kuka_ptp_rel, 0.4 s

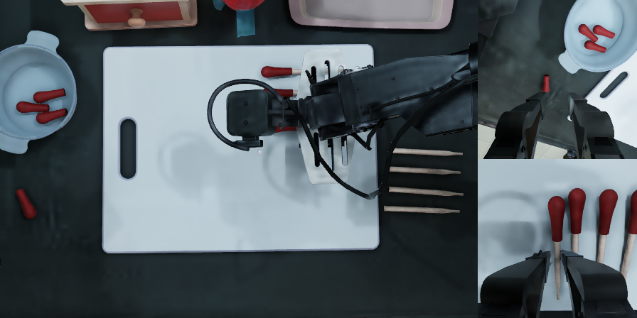R joints 7 10 28 -3 48 10, -42 -115 25, 1 5 -100, 100 -1 1, 5. L joints -26 -30 50 1 59 31, -88 272 116, -9 -16 -98, 54 -84 8, 23. Camera -129 -5 714, 7 -2 -100, -2 -100 2

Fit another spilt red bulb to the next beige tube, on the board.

R: PTP_REL {A1 -0.13, A2 0.52, A3 -0.07, A4 0.06, A5 -0.18, A6 -0.24}
R: GRIP(0.0)
L: PTP_REL {A1 -0.47, A2 9.50, A3 -4.10, A4 -0.02, A5 0.63, A6 0.93}
L: GRIP(23.7)
